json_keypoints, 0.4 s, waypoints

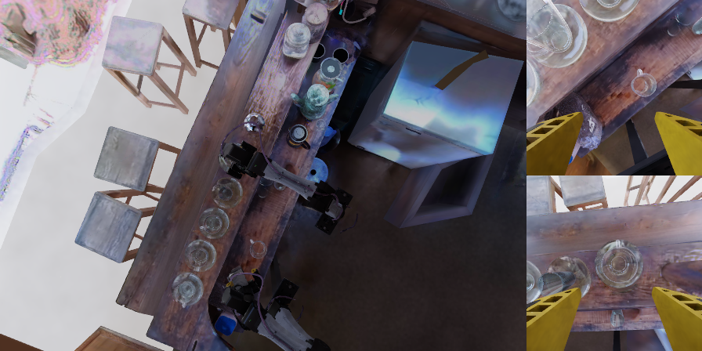R 484 -204 294, 40 6 -91, 9 -100 -2, 91. L 208 207 241, 35 -22 -91, -51 -86 1, 94. Camera 321 -142 1590, 3 -5 -100, -85 -52 0
{"right": {"points": [435.4, -211.3, 403.9, 478.7, -148.9, 295.5, 489.2, -259.8, 293.2]}, "left": {"points": [166.6, 232.8, 350.9, 179.6, 157.9, 242.2, 237.0, 255.8, 240.7]}}

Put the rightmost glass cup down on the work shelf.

{"right": {"points": [433.9, -211.9, 373.5, 477.8, -151.3, 264.2, 487.6, -263.1, 263.6]}, "left": {"points": [166.6, 233.0, 350.9, 179.4, 157.6, 242.3, 237.1, 256.1, 240.7]}}
